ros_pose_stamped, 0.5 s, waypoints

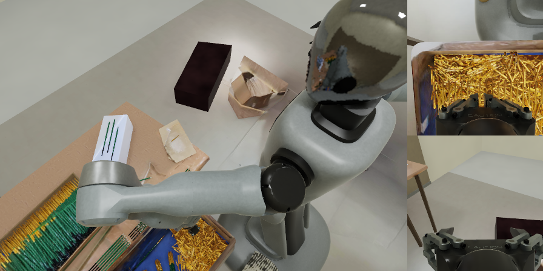R 304 -559 412, 71 40 -57, 50 -87 1, 101. L 167 333 66, 0 0 -100, -100 0 0, 11. Camera -23 452 1163, 36 -37 -86, -72 -69 0
right_pose: {position: {x: 0.3039, y: -0.5591, z: 0.4123}, orientation: {x: -0.857, y: -0.231, z: -0.446, w: 0.116}}
right_gripper: {position: 0.1010}
left_pose: {position: {x: 0.1670, y: 0.3327, z: 0.0664}, orientation: {x: 0.708, y: -0.706, z: 0.000, w: 0.002}}
left_gripper: {position: 0.0106}

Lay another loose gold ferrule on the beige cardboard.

left_pose: {position: {x: 0.1672, y: 0.3329, z: 0.0552}, orientation: {x: 0.708, y: -0.706, z: 0.000, w: 0.000}}
left_gripper: {position: 0.0102}
